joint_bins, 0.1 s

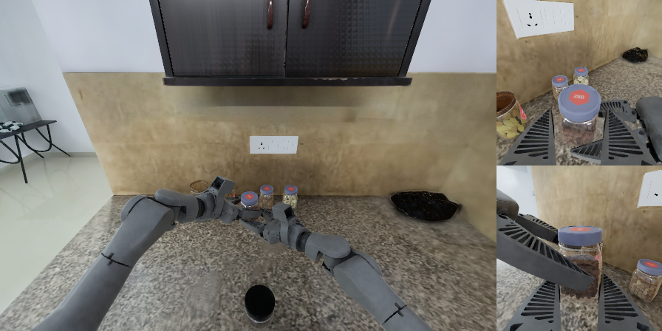R joints -74 -21 -20 -103 12 -18 20, 463 25 131, 71 64 -28, 67 -74 0, 73. L joints 65 25 13 -121 -13 58 -28, 464 32 174, 62 -58 -53, -68 -73 0, 93. Base. Camera -105 28 675, 87 1 -50, 1 -100 0

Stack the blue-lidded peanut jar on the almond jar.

128 128 128 128 128 128 128 137 129 129 126 125 127 129 128 203 128 128 128
